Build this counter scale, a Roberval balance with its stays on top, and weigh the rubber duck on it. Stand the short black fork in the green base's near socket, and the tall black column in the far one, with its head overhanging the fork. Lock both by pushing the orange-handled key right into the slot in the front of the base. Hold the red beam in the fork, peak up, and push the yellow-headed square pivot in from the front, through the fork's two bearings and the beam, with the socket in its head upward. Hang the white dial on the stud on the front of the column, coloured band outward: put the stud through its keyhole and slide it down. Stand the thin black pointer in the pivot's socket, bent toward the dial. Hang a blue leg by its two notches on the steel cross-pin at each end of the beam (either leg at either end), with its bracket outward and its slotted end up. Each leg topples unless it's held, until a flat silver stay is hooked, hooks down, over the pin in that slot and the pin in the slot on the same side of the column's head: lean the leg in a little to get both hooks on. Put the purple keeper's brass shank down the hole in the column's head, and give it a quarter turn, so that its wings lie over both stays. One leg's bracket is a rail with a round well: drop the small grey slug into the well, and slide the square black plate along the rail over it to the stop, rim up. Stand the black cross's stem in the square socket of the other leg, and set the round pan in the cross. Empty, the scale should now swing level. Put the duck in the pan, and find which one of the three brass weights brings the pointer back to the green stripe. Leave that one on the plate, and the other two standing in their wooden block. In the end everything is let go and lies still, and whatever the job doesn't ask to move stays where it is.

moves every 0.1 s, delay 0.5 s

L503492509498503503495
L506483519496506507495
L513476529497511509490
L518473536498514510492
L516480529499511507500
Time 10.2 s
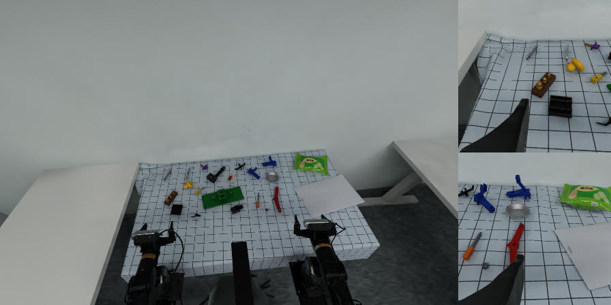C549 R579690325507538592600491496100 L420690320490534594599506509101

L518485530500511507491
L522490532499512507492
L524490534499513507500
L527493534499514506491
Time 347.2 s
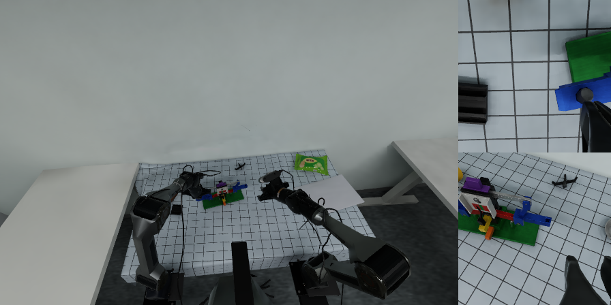C549 R535682356469569565590499543022 L453722367503599514600497499000

L501505500
L500505500
L500504500
L500504500
L500504500
L500505500
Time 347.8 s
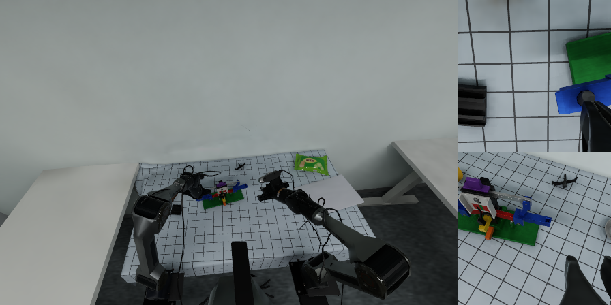C549 R535682356469569565590499544022 L454724367503599513600497499000

L500506499
L500506499
L500506498
L500506498
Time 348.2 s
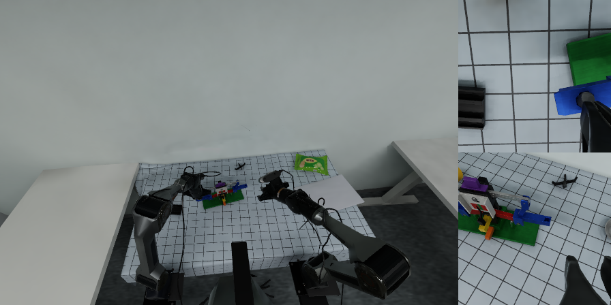C549 R535682356469569565590499543022 L454725367503599514600497499000

L500505498
L500506497
L500506498
L500500500500500500500
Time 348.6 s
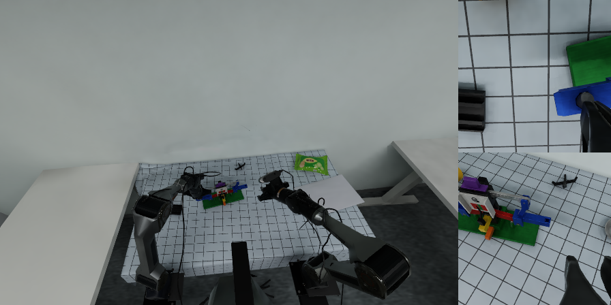C549 R535682356469569565590499543022 L454725368503599515600497498000

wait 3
L500489498
L500478496499500499500
L500468494
L500459495
L501466499
L501477501
L501485501
L501487502
L501487503
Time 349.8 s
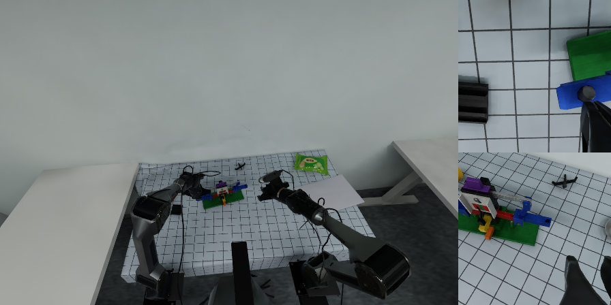C549 R535682356469569565590499543022 L453720366502599513600498499000

L502487503
L501490502
L501494501
L500498500
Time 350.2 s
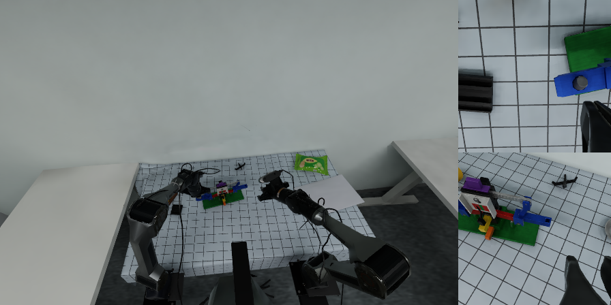C549 R535682356469569565590499543022 L453717366502599513600498499000

hold
hold
hold
L499506502
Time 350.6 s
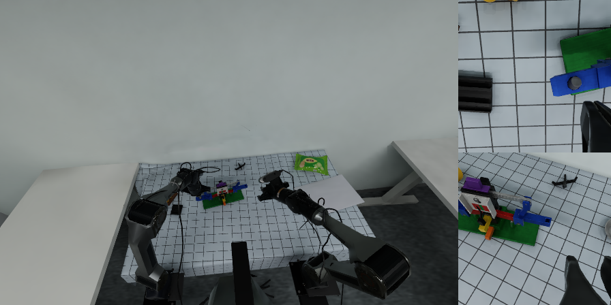C549 R535682356469569565590499543022 L454714366503599514600497498000

L499512503
L498516504499500501500
L498517504
L498517503
L498514504
L497514504
L497515503
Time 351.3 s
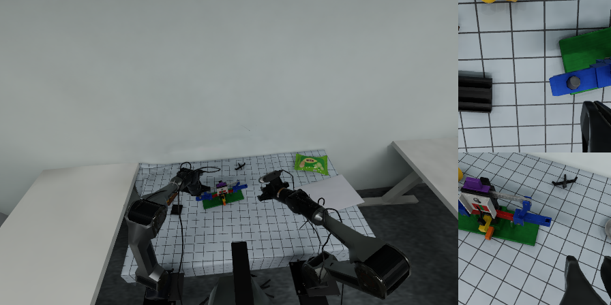C549 R535682356469569565590499543022 L454715367503599514600497498000

L496517501
L496514500
L496512499
L496509499
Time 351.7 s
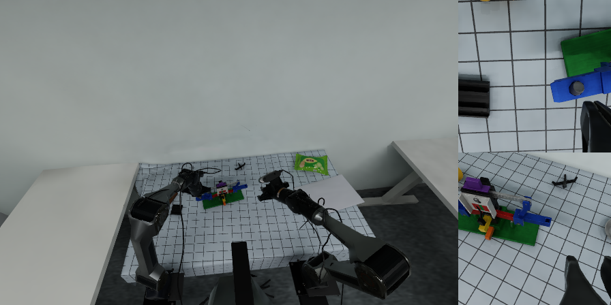C549 R535682356469569565590499543022 L454719367503599514600497498000

L496509499
L496509499
L496509499
L497507499
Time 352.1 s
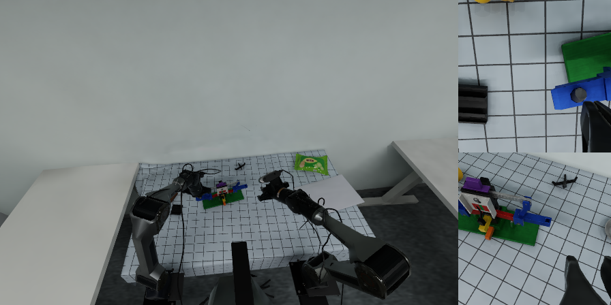C549 R535682356469569565590499543022 L454720368503599514600497498000

L498504500
hold
hold
hold
hold
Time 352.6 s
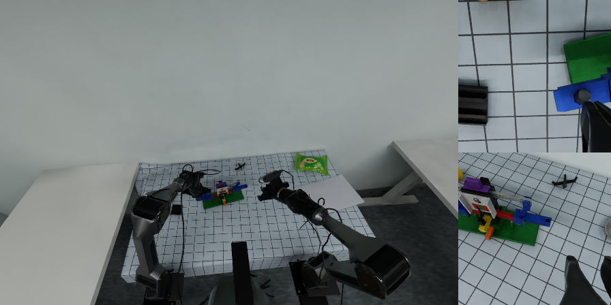C549 R535682356469569565590499543022 L453722368503599513600497498000

L500502500
L499504500
L499505500
L499505500
L500504500
L500504501
L500504501
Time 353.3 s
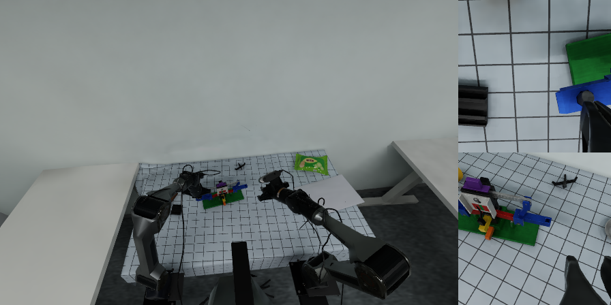C549 R535682356469569565590499543022 L453723368503599513600497499000

L500505500
L500505500
L500506499
L500506498
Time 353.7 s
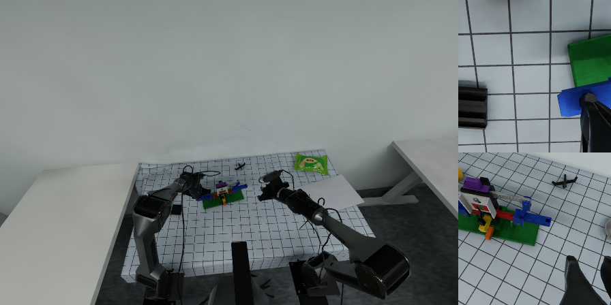C549 R535682356469569565590499543022 L453724368503599513600497499000

L500506498
L500506497
L500506497
L500506497
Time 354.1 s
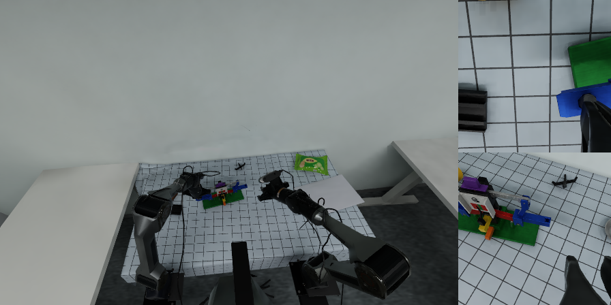C549 R535682356469569565590499543022 L453725368503599514600497499000

L500500500500500500500
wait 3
L500490498
L500478496
L500469494499500500500
L499461494
L501468497
L501478500
L501487500
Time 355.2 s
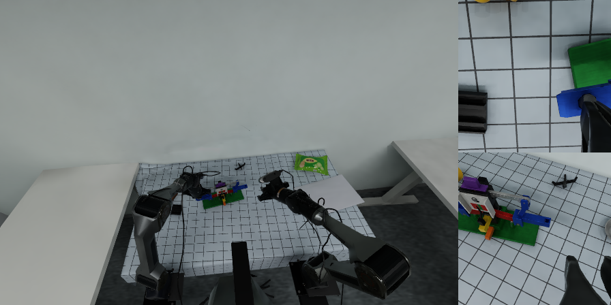C549 R535682356469569565590499543022 L453724368503599515600497498000

L502490502
L502490502
L502490502
L502491502
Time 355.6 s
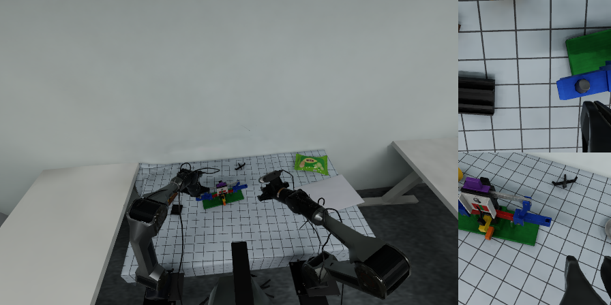C549 R535682356469569565590499543022 L452717366502599513600498498000

L501494501
L501497500
hold
hold
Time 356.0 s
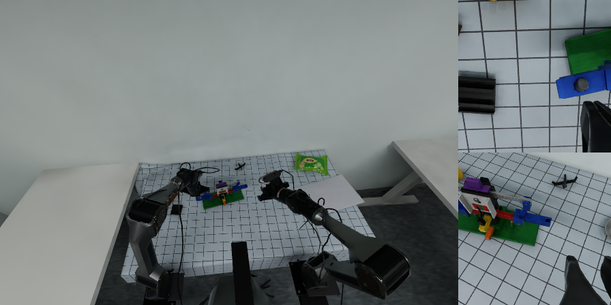C549 R535682356469569565590499543022 L452716367503599514600497498000

hold
L502506506500500498500
L503511511
L502512510500500498500
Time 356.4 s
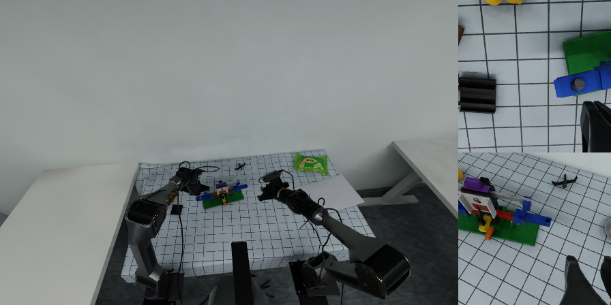C549 R535682356469569565590499543022 L453714367503599514600497498000

L502515510500500498500
L502515511501499497500
L502514511501499497500
L501513509
L501512508
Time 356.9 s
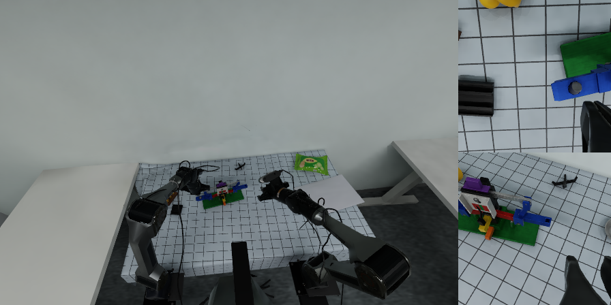C549 R535682356469569565590499543022 L453715369504599514600496498000

L501512507
L500512505501499499500
L500513502
L499512501
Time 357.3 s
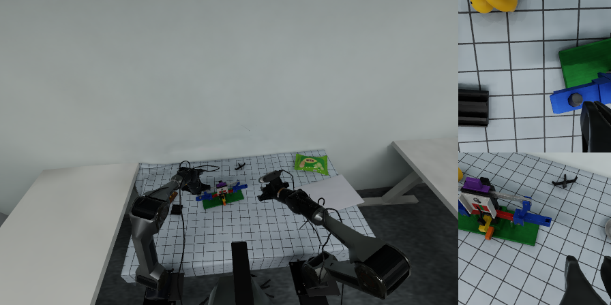C549 R535682356469569565590499543022 L454718371507599514600494498000

L498511499
L498510498
L498509498
L498509498
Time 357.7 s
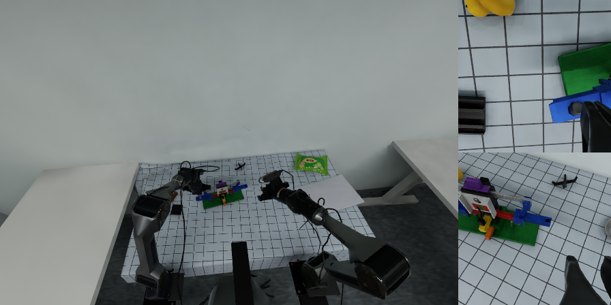C549 R535682356469569565590499543022 L454720372507599515600493498000

L498509498
L498507499
L499504500
hold
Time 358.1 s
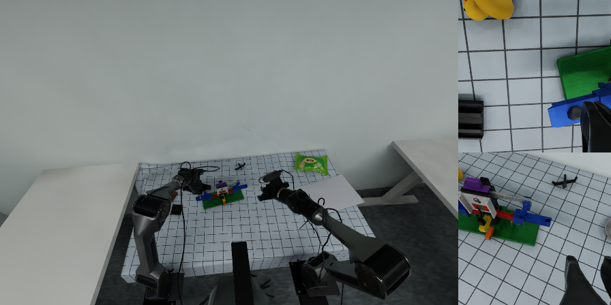C549 R535682356469569565590499543022 L454721372508598516600493498000

hold
hold
hold
L500501498
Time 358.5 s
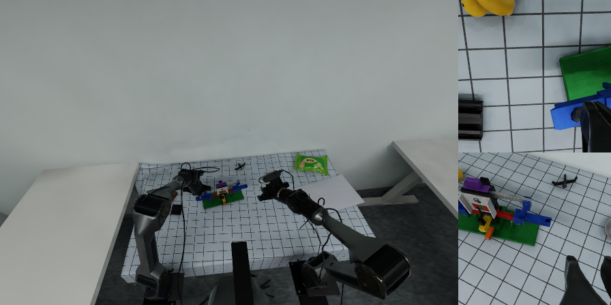C549 R535682356469569565590499543022 L454723372507599515600493499000

L500503497501501499500
L499503497
L500502498
L500499499
L500498499
L500498498
L500498498
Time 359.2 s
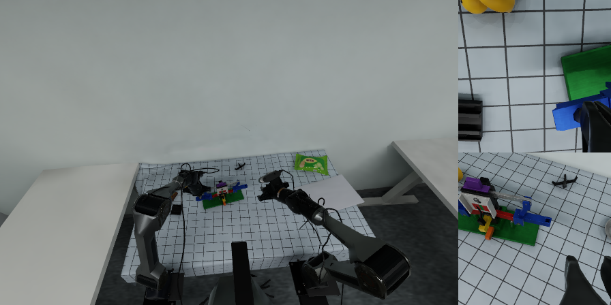C549 R535682356469569565590499543022 L454724371508599515600492498000

L501498498
L501497498
L501497498
L501497498
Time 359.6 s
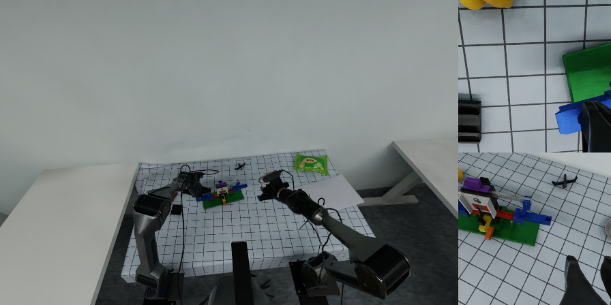C549 R535682356469569565590499543022 L454726370508599515600492498000

L501497497
L501497497
L501497497
L501498497
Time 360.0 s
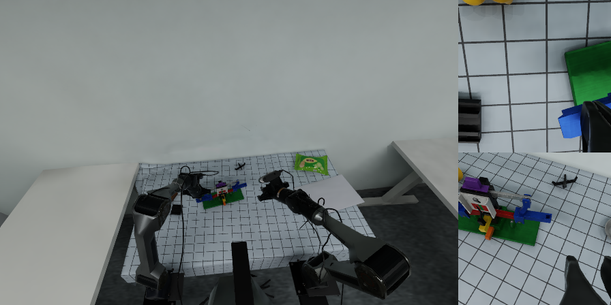C549 R535682356469569565590499543022 L453726369508599515600492498000

L501498497
L501498498
L501497498
L501497498
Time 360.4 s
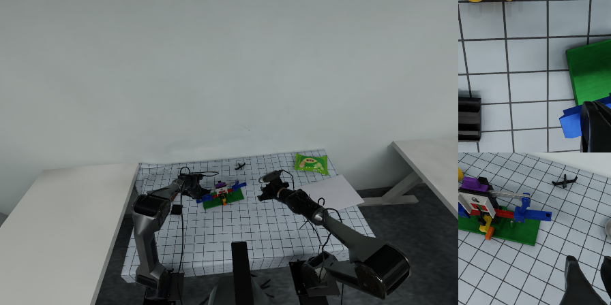C549 R535682356469569565590499543022 L453727369508598515600492498000

L502498498
L501498498
L501498498
L501498498
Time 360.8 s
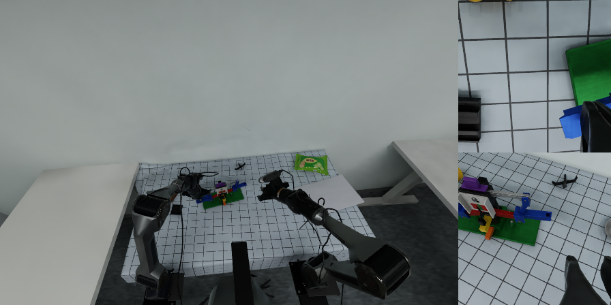C549 R535682356469569565590499543022 L453727369508598516600492498000

L501498499
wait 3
L500493500
L500487500
L500480500
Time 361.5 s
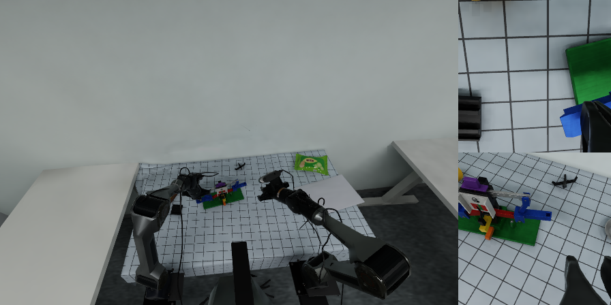C549 R535682356469569565590499543022 L453726368509598516600492498000

L500476501
L499472502
L498469501
L498478502
L499487503
L499495504
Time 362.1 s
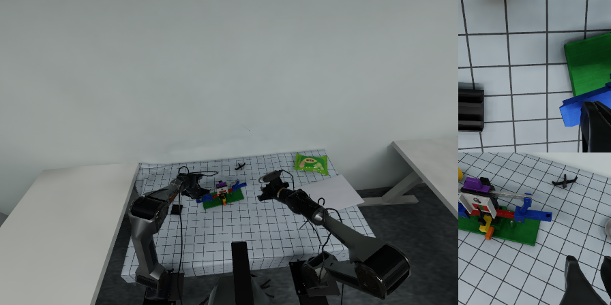C549 R535682356469569565590499543022 L453722367509598515600492498000

L500497505
L500497505
L500497505
L499497504
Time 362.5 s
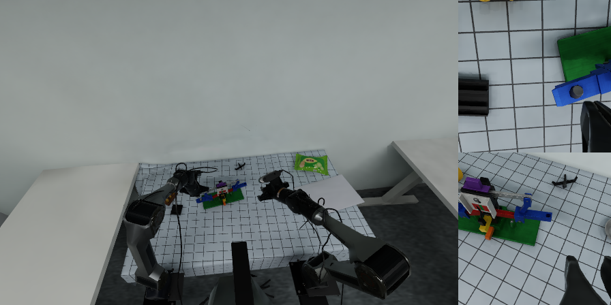C549 R535682356469569565590499543022 L453715366509599514600491497000

L499498502
hold
hold
hold
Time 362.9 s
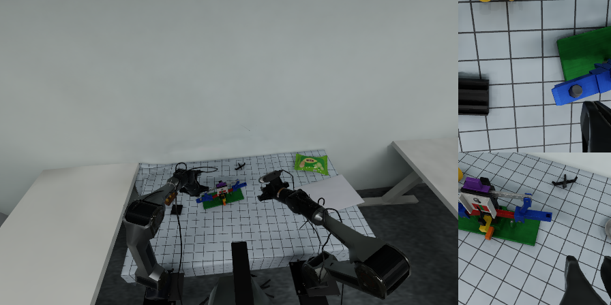C549 R535682356469569565590499543022 L453714367509598515600491497000

L501507493500498500500
L502514487501495500500
L502514488501496500500
L503515488501496500500
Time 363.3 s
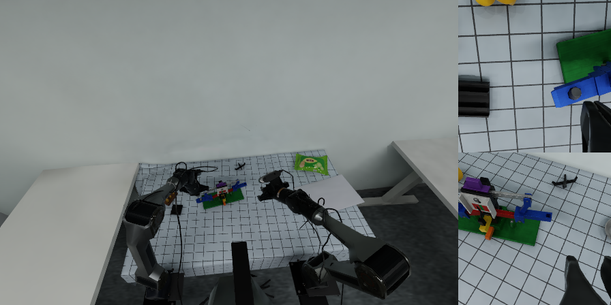C549 R535682356469569565590499543022 L453714367509598516600492497000

L504514489501497500500
L504514488501497500500
L504514490501497500500
L503512493
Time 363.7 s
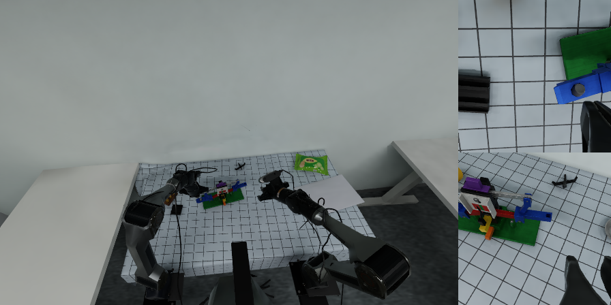C549 R535682356469569565590499543022 L453717364508598516600492502000

L503511495
L502509496
L502510497
L502512498500500500500
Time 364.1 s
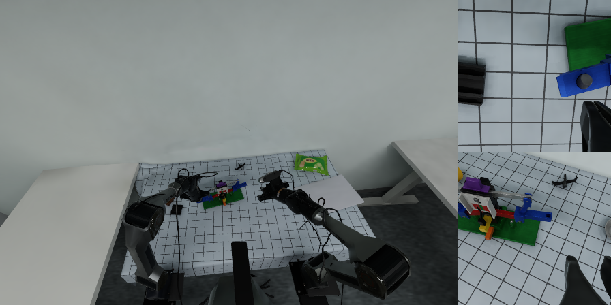C549 R535682356469569565590499543022 L453720361507598516600492506000

L502513498
L501512497
L501510497
L501509497
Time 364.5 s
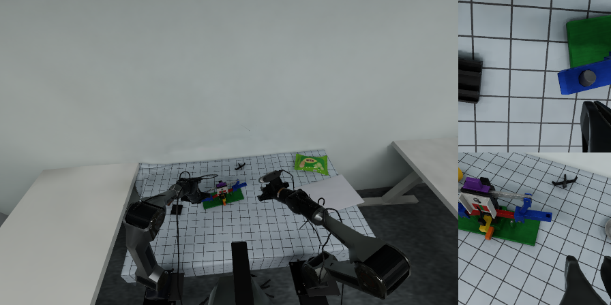C549 R535682356469569565590499543022 L454722360507598518599492507000

L501508496
L501508497
L501508497
L500506497
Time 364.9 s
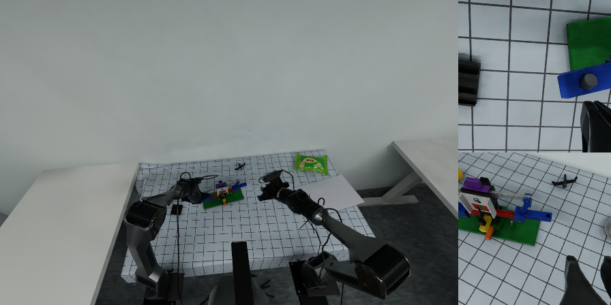C549 R535682356469569565590499543022 L454723361507598518599492508000

L500504498
L500502499
hold
hold
hold
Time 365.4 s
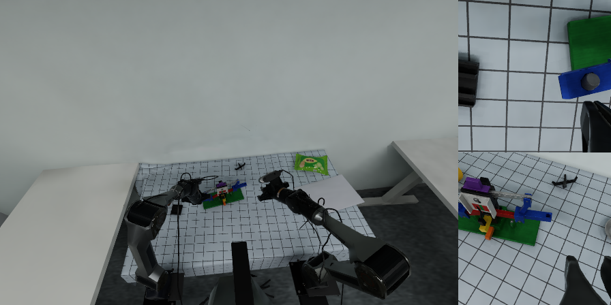C549 R535682356469569565590499543022 L454725360507598518599492507000

hold
L500501500
L501503501
L501504503
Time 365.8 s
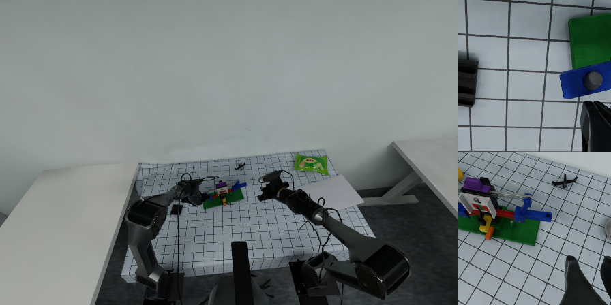C549 R535682356469569565590499543022 L454725360507598517599492507000

L500504504
L500502505
L500499507
L499498510
L499497512
L499496512
L498496511
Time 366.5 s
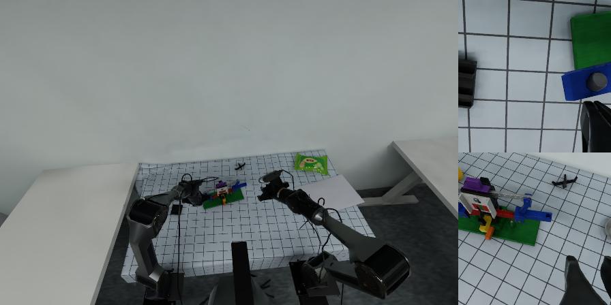C549 R535682356469569565590499543022 L454727360506598516599493507000

L497496510
L497497510
L496497509
L496497509
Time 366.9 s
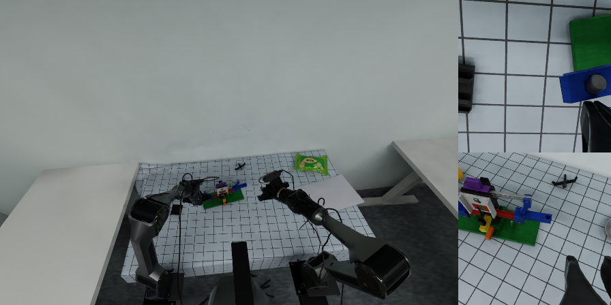C549 R535682356469569565590499543022 L455727362506598517600493506000

L497497508
L497497507
L497496507
L497496508
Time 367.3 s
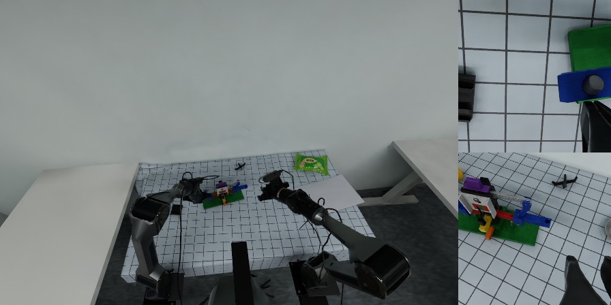C549 R535682356469569565590499543022 L454727364506598518600493506000

L497496508
L497496508
L498496507
L498496507
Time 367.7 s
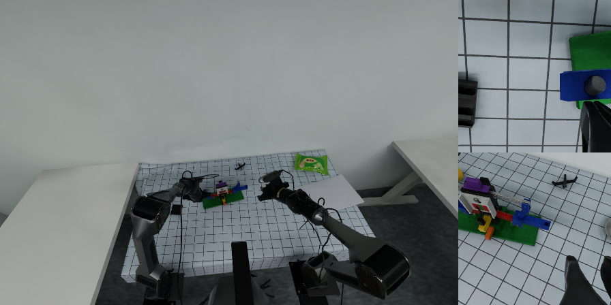C549 R535682356469569565590499543022 L454727366506598517600493506000

L498496507
L498496507
L498495507
L498496506
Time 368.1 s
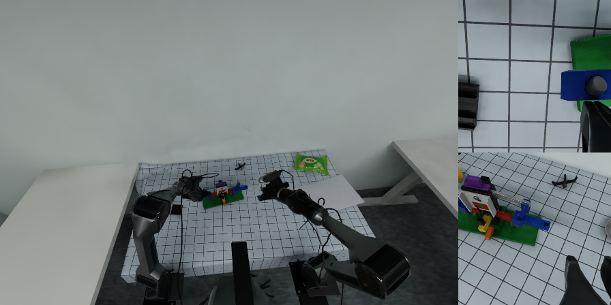C549 R535682356469569565590499543022 L453728366506598516600493505000

L499496506
L500497505
L500500500500500500500
hold
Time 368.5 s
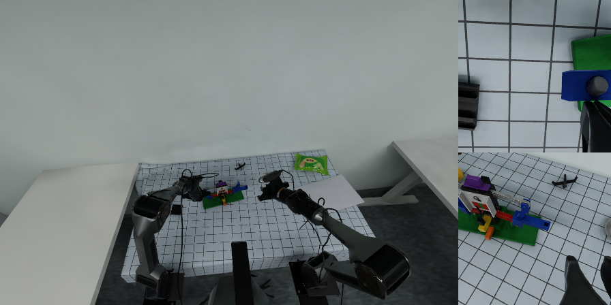C549 R535682356469569565590499543022 L453728366506599516600493506000

hold
hold
L500499499
L499498497
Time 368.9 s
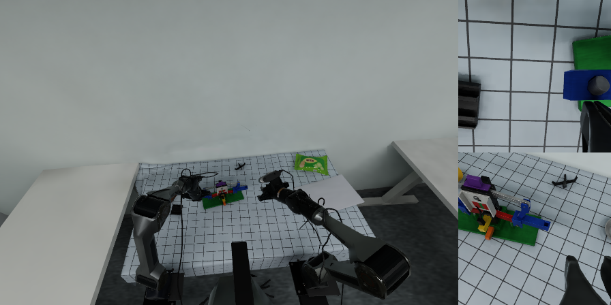C549 R535682356469569565590499543022 L453727366506599515600493507000

L499497497
L499497496
L498495497
L498494497
L499495497
L499497497
L500497497
L500497497
L500497497
L500498497
L501501496
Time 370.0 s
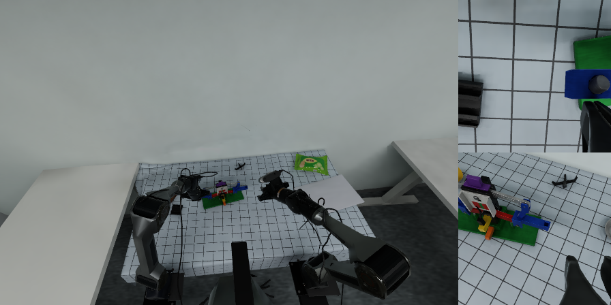C549 R535682356469569565590499543022 L452727366506599515600493507000

L501503495
L500503495
L501503496
L501502497
L500501498
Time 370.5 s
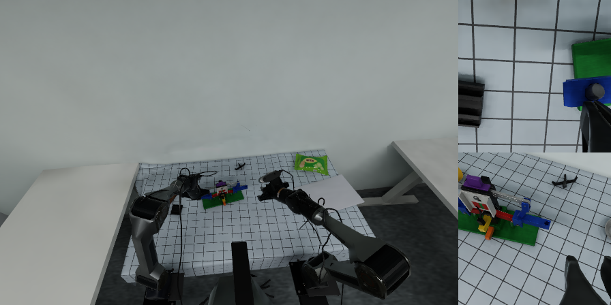C549 R535682356469569565590499543022 L452725367506598517599492507000

L500501498
L500501498
hold
hold
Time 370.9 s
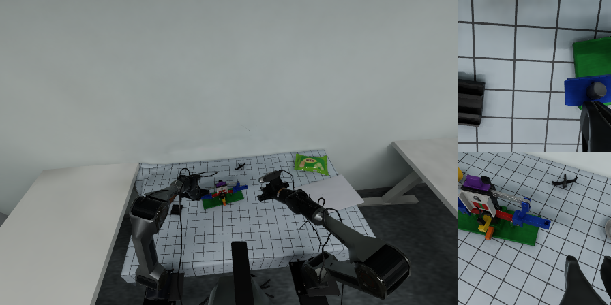C549 R535682356469569565590499543022 L452726366506599516599493507000

hold
L500501500
L501502501
L501502503
L501502504
L500502505
L500501507
L500500508
L500500509
L500500509
L500500509
L500500509
L499500510
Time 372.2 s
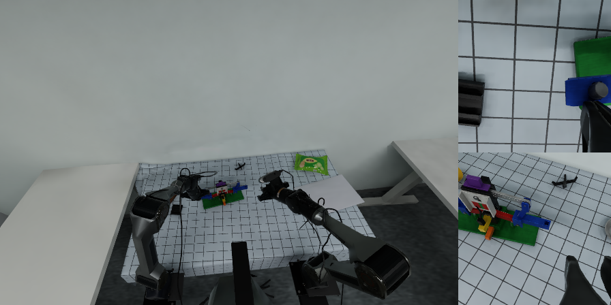C549 R535682356469569565590499543022 L452726367506599515600493507000

L499500511
L499499512
L499499511
L499499511
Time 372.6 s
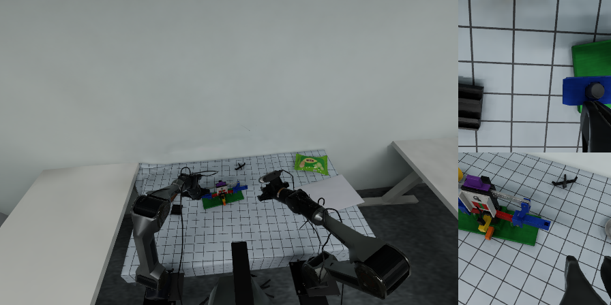C549 R535682356469569565590499543022 L452726368506599514600493506000

L499499511503499499500
L499499511503499499500
L499499511503499499500
L500500500500500500500
